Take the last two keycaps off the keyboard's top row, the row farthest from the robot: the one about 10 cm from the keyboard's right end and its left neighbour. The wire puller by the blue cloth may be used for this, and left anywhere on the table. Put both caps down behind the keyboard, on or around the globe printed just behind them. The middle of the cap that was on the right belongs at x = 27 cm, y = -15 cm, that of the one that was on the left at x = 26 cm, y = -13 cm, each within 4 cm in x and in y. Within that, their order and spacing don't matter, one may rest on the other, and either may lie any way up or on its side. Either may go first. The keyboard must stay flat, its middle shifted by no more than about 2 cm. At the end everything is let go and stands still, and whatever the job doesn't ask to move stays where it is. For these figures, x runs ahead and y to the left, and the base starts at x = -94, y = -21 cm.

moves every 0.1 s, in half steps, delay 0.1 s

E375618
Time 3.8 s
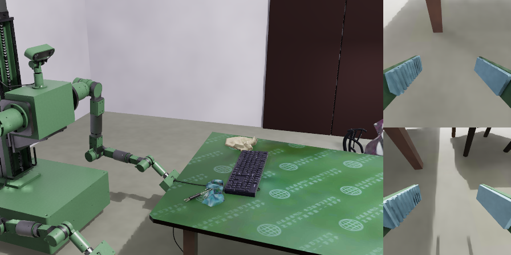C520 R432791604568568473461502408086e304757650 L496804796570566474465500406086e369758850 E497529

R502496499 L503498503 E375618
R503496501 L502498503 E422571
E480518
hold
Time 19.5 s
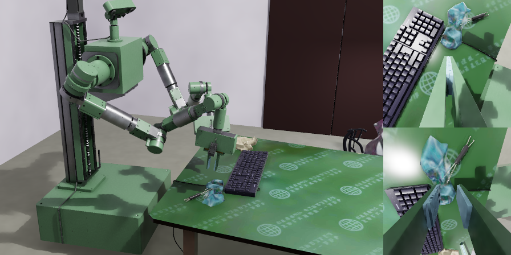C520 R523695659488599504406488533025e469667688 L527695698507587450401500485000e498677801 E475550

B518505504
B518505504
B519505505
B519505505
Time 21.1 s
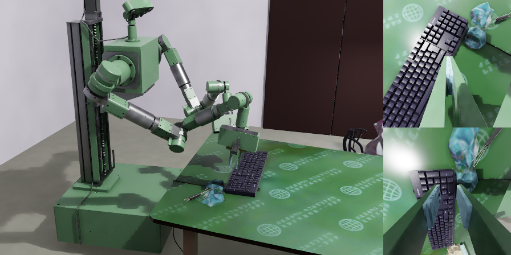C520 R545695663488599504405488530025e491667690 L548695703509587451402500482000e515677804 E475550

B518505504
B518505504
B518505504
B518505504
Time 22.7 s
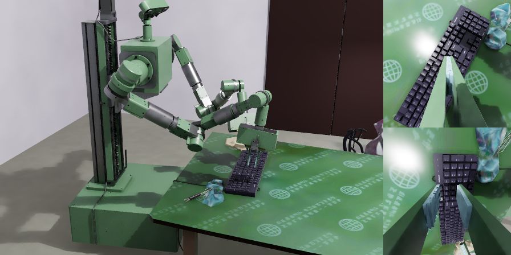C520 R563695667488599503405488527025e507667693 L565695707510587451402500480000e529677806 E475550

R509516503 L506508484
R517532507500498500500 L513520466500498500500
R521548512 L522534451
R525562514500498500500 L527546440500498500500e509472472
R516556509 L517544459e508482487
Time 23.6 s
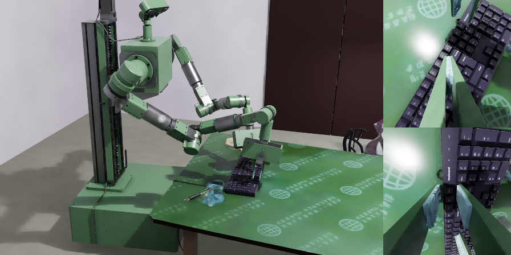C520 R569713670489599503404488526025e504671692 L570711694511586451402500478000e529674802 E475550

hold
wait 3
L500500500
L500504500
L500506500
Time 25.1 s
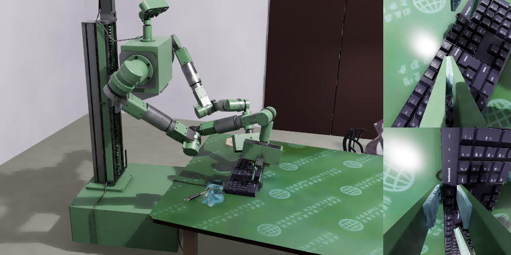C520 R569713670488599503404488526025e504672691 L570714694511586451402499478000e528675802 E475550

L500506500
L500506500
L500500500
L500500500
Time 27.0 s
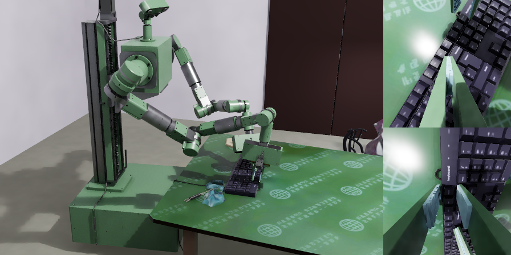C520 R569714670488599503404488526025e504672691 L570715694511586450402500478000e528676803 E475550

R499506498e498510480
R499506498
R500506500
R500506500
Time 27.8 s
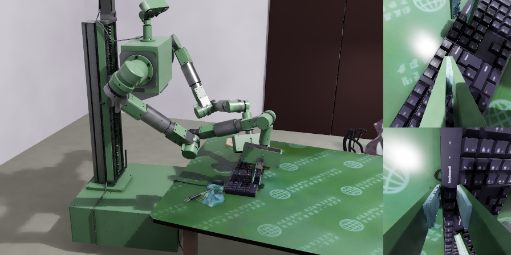C520 R569717670489599503404488526025e503675689 L570715694511586450402500478000e528676803 E475550

R500500500
R500500500
R500500500
R499496498
R499496498
R500494500
R500496500
R500498500500500500495
R500498500500500500495
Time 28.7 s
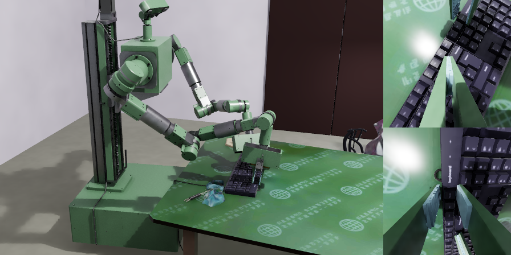C520 R569717670489599503404488526022e503676687 L570715694511586450402500478000e528676803 E475550

R500498500500500500490
R500498500500500500490
R500498500500500500492
R500496500500500500493
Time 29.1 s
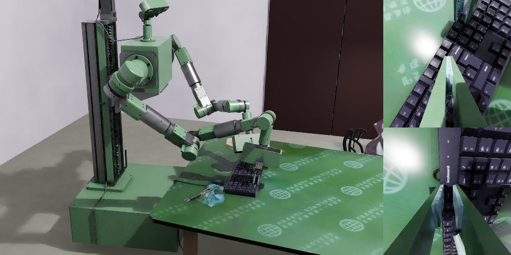C520 R569717670488599503404488526014e503676687 L570715694511586450402500478000e528676803 E475550

R502498499500500500493
R502498499500500500495
R500498500500500500505
hold
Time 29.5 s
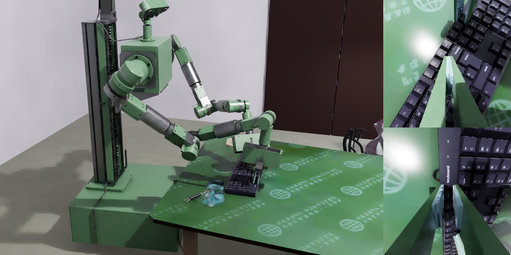C520 R569717670488599503404488526014e503676687 L570715694511586450402500478000e528676803 E475550

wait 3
R500490500
R500484500
R500474500
R500464500
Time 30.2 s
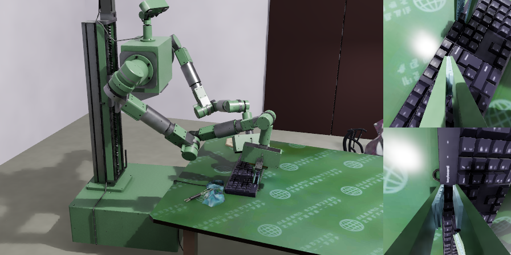C520 R568715670488599503404487526014e504674686 L570715694511586450402500478000e528676803 E475550

R530470480
R556482459
R568494448
R576504445
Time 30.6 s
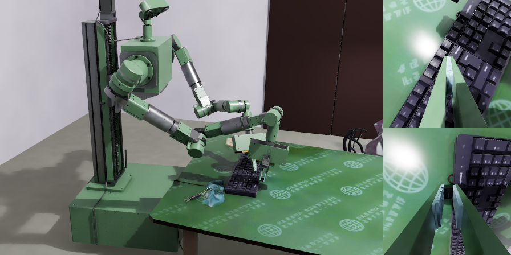C520 R576712665488599503404487525014e510669681 L570715694511586450402500478000e528676803 E475550

R570520449
R562532452
R540532470
R517530483
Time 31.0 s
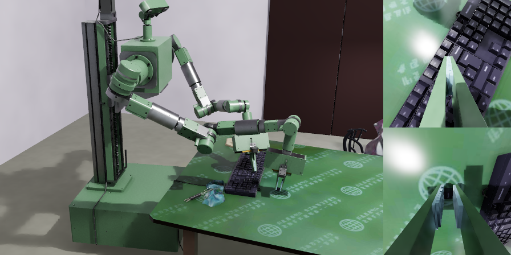C520 R590718655488599503404487526014e519661670 L570715694511586450402500478000e528676803 E475550

R507520495
R500514500
R500506500
hold
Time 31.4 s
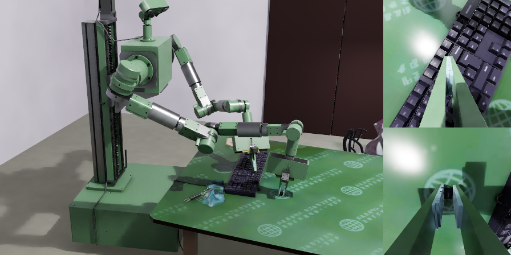C520 R592721653488599503404488526014e520660668 L570715694511586450402500478000e528676803 E475550

hold
hold
R500498500500500500514
R500498500500500500511
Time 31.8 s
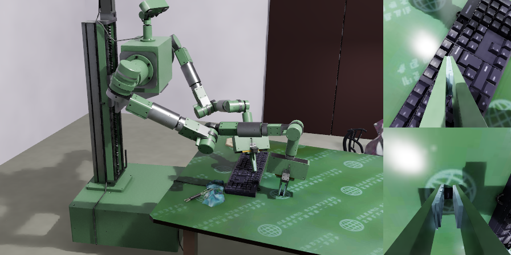C520 R592721653488599503404488526018e520660668 L570715694511586450402500478000e528676803 E475550

hold
hold
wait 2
R500488500
R500480500
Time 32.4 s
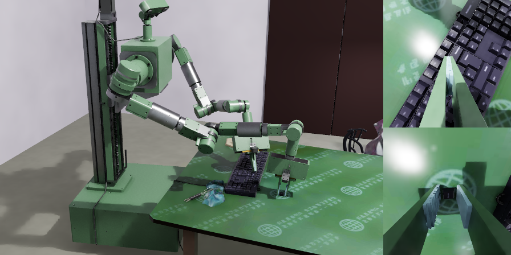C520 R592721653488599503404488526025e520660668 L570715694511586450402500478000e528676803 E475550

R497466502
R492454506
R463456535
R435466564
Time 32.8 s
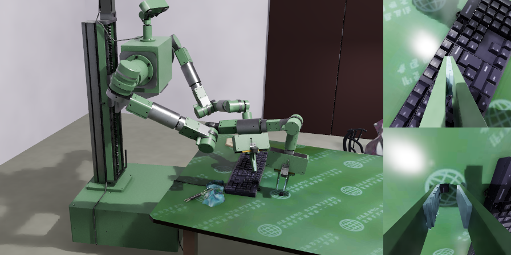C520 R589712656489599503404489527025e518662673 L570715694511586450402500478000e528676803 E475550

R421484579
R419494580
R435506564
R453514547e458532527
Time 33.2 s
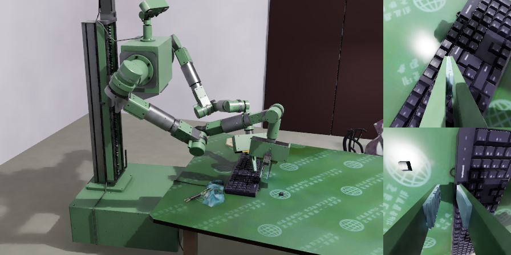C520 R575710670489599503404488526025e509670684 L570715694511586450402500478000e528676803 E475550

R476520521e473524504
R493522505
R499512498
hold
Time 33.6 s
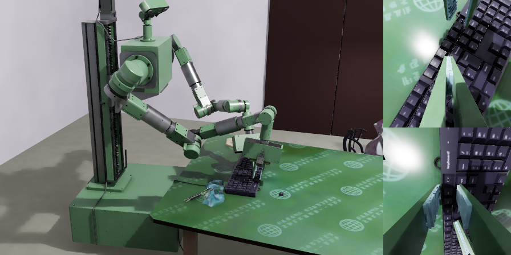C520 R570714675488599503404488526025e504674687 L570715694511586450402500478000e528676803 E475550

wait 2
R500500500
R500504500
R500506500
R501506502
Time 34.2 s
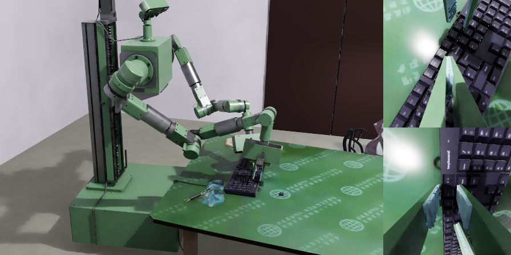C520 R570715675489599503404488526025e504675687 L570715694511586450402500478000e528676803 E475550

R500506500
R500506500
R500506500e497506485
Re499506484
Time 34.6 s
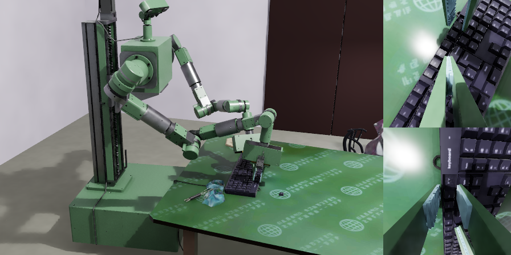C520 R571717675489599503404488526025e503675687 L570715694511586450402500478000e528676803 E475550

R499504498
R500506500
R500500500
R500500500
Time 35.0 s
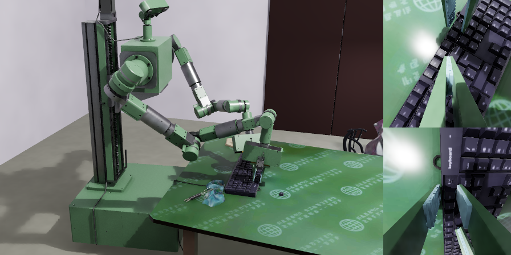C520 R570717675489599503404488526025e503676685 L570715694511586450402500478000e528676803 E475550

R500500500
R500496500
R499496498
R499496498
R500496500
hold
R500498500500500500495
R500498500500500500495
R500498500500500500490
R500498500500500500490
R500498500500500500492
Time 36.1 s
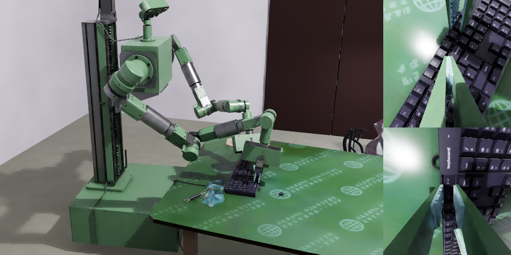C520 R570717675488599503404488526015e503676685 L570715694511586450402500478000e528676803 E475550

R500498500500500500493
R500498500500500500493
R502498499500500500495
R500498500500500500505
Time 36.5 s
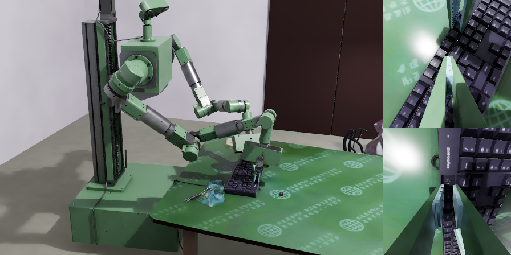C520 R570717675488599503404488526014e503676685 L570715694511586450402500478000e528676803 E475550

hold
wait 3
R500492500
R500486500
R500474500
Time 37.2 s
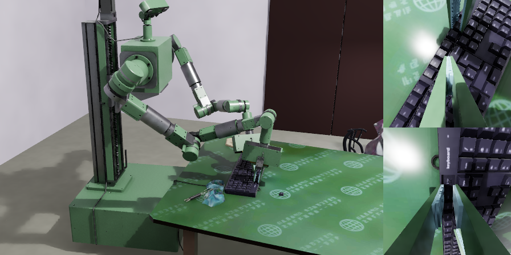C520 R570717675488599503404488526014e504675685 L570715694511586450402500478000e528676803 E475550

R500464500
R527470483
R553480468
R570494457
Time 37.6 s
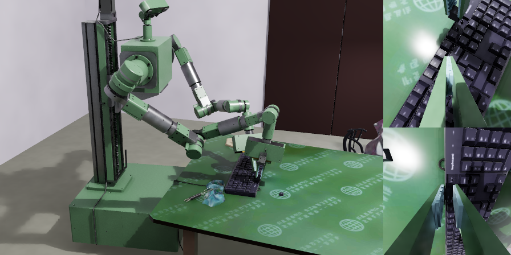C520 R575711672488599503404487525014e509671682 L570715694511586450402500478000e528676803 E475550

R577506454
R569520459
R560532464
R537532477
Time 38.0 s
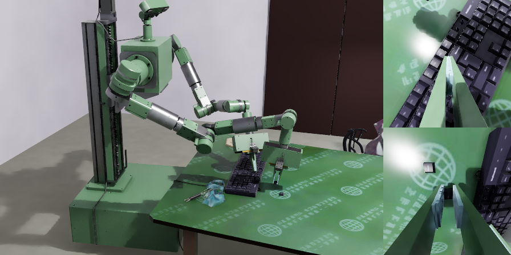C520 R590717663488599503404487525014e518662673 L570715694511586450402500478000e528676803 E475550

R518526487
R507520495
R499514498
R499506498
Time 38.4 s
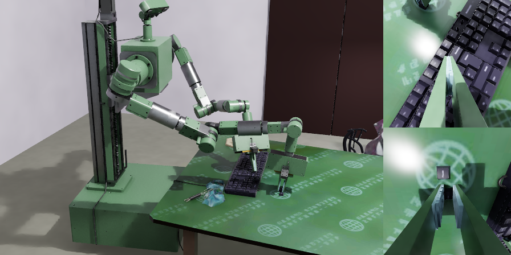C520 R593721661488599503404488525014e520660670 L570715694511586450402500478000e528676803 E475550

hold
hold
hold
hold
R500498500500500500514 L499490503
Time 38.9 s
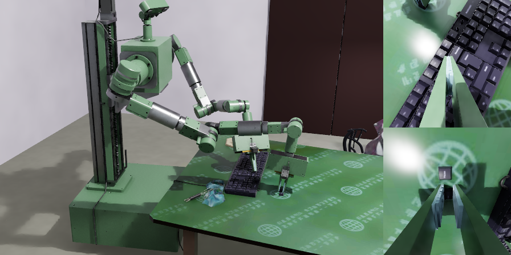C520 R593721661488599503404488526014e520660669 L570715694511586450402500478000e528676803 E475550

R498498501500500500514 L499480503
R498486501500500500505 L499466503
R500476500 L499454506
R500452500 L490442528
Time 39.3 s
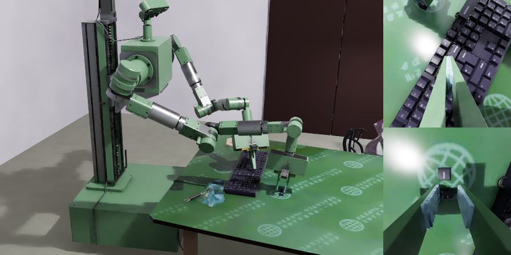C520 R593720661488599503404488526027e520660670 L570712696511587451402500478000e529675803 E475550

R497432502 L484434550
R464418511 L482442561
R430410519 L481452564
R434438521 L485466549
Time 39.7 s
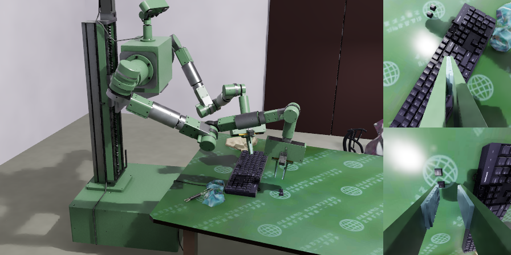C520 R585702663489599503404488526027e519660673 L566697708511586451402500478000e531676809 E475550

R446464518 L488476535
R472484509 L495486518
R494496502 L499496503
hold
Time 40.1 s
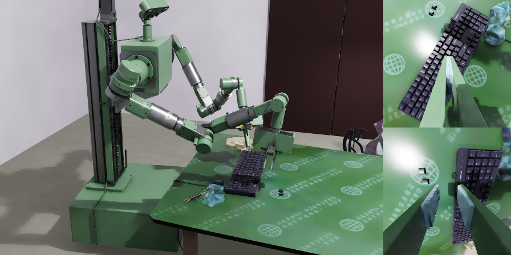C520 R579698665488599503404488526027e516664677 L564694712511586451402500478000e531677812 E475550

hold
hold
hold
hold
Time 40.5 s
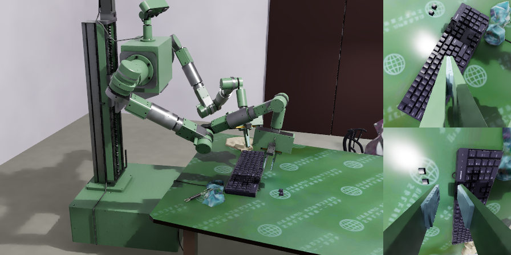C520 R579698665488599503404488526027e516664677 L564694712511586451402500478000e531677812 E475550

hold
hold
hold
hold
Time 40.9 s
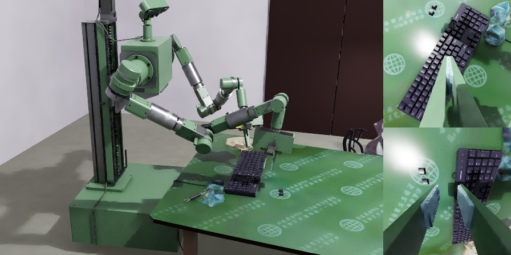C520 R579698665488599503404488526027e516664677 L564694712511586451402500478000e531677812 E475550

hold
hold
hold
hold
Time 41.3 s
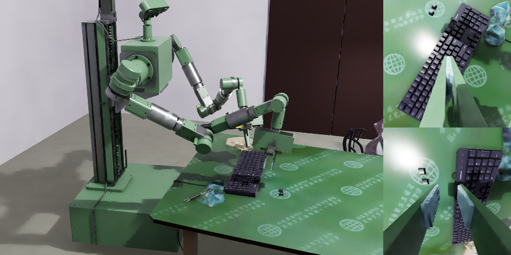C520 R579698665488599503404488526027e516664677 L564694712511586451402500478000e531677812 E475550

done
